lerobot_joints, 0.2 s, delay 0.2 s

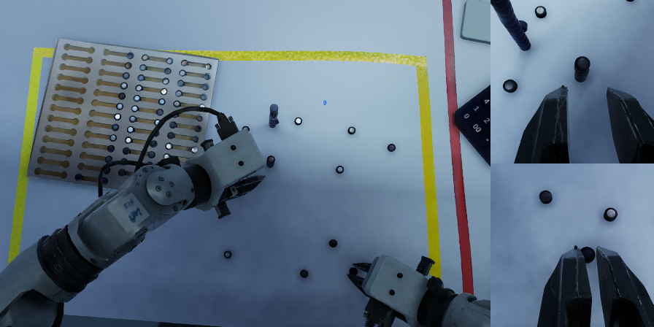R joints -26 -86 84 -24 39 -14 0, 140 -130 27, 31 64 -70, 90 -44 -1, 9. L joints -37 42 -40 -17 -34 53 -15, 273 9 37, 33 -63 -70, -88 -47 1, 24. Camera 155 -1 689, 19 3 -98, 3 -100 -3
{"right_j1.pos": -26.3, "right_j2.pos": -85.6, "right_j3.pos": 84.4, "right_j4.pos": -23.6, "right_j5.pos": 38.7, "right_j6.pos": -13.8, "right_j7.pos": 0.5, "right_grip.pos": 12, "left_j1.pos": -36.7, "left_j2.pos": 41.5, "left_j3.pos": -40.4, "left_j4.pos": -17.4, "left_j5.pos": -33.8, "left_j6.pos": 53.1, "left_j7.pos": -15.0, "left_grip.pos": 30}

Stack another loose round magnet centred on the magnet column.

{"right_j1.pos": -32.3, "right_j2.pos": -82.7, "right_j3.pos": 81.6, "right_j4.pos": -25.0, "right_j5.pos": 44.5, "right_j6.pos": -7.3, "right_j7.pos": 2.2, "right_grip.pos": 0, "left_j1.pos": -33.2, "left_j2.pos": 44.5, "left_j3.pos": -38.7, "left_j4.pos": -21.9, "left_j5.pos": -34.9, "left_j6.pos": 52.7, "left_j7.pos": -14.7, "left_grip.pos": 31}
